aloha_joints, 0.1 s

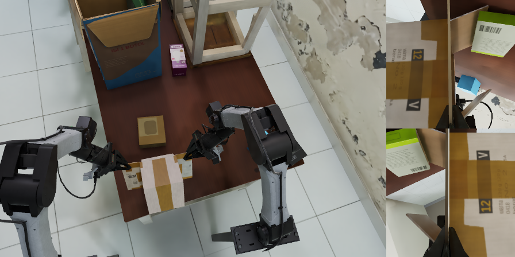R joints 10 133 73 -45 -55 102, 301 -115 167, -29 78 -55, -91 -4 42, 2. L joints -14 130 73 -43 52 -108, 298 98 171, -30 -74 -61, 91 -3 -42, 2. Camera 37 4 1103, 36 -16 -92, -19 -98 9
[-0.251, 2.278, 1.271, -0.747, 0.909, -1.893, 0.02, 0.182, 2.321, 1.271, -0.778, -0.966, 1.789, 0.02]

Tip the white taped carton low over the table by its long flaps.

[-0.276, 2.097, 1.018, -0.471, 0.898, -1.837, 0.00, 0.221, 2.132, 1.010, -0.492, -0.936, 1.747, 0.00]
